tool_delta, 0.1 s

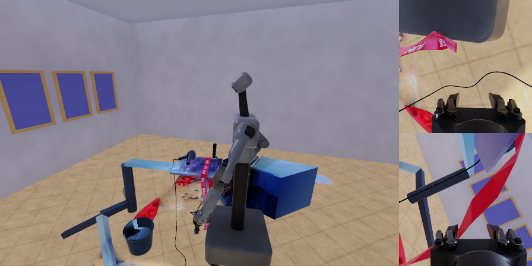R 100 919 1781, -100 1 8, 2 -92 39, 58. L -33 1217 1213, -15 88 46, -4 46 -89, 58. Camera 783, 0 30 95, 100 0 0

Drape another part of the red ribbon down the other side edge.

R499501498500500500501 L500500500500500500501
